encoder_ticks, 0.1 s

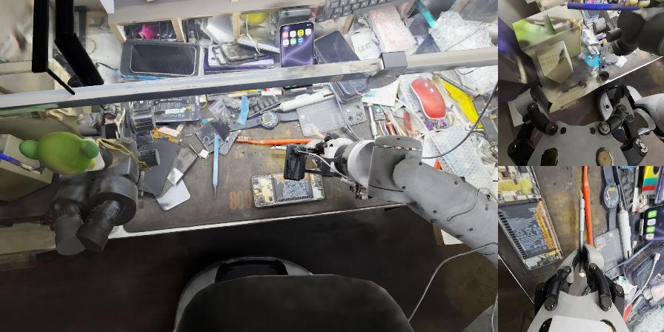R joints -22 -29 26 -121 -32 -27 65, 416 -145 45, 36 38 -85, 93 -12 35, 7. L joints -17 51 -16 -125 -24 -33 -63, 250 459 270, 75 -28 -60, -35 -94 0, 120. Camera 203 9 836, 23 -1 -97, -4 -100 0
1803,1713,2343,675,1680,1742,2785,7,1858,2629,1861,623,1777,1677,1336,120

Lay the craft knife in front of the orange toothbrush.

1815,1653,2332,715,1671,1692,2776,0,1858,2629,1861,623,1777,1677,1336,120
